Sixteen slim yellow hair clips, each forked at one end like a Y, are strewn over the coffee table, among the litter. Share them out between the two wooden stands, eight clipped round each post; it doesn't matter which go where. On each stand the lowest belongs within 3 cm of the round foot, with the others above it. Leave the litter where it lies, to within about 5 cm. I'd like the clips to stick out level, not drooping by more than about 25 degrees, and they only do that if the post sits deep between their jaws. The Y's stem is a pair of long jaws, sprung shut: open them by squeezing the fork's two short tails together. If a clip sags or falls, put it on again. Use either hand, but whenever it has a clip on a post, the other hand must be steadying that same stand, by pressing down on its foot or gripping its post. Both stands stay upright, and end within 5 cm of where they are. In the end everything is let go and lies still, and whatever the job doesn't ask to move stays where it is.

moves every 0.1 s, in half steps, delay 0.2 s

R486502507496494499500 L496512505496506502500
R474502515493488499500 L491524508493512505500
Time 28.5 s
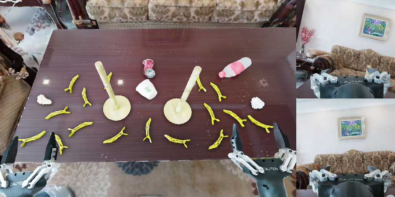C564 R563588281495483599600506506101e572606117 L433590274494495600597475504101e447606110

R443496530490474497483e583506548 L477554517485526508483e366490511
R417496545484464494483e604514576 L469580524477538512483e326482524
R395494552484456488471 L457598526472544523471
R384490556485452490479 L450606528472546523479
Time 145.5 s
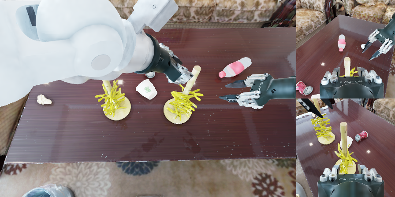C564 R559608310447577537557500582050e634548200 L526586315561570536551500414050e408507241

done
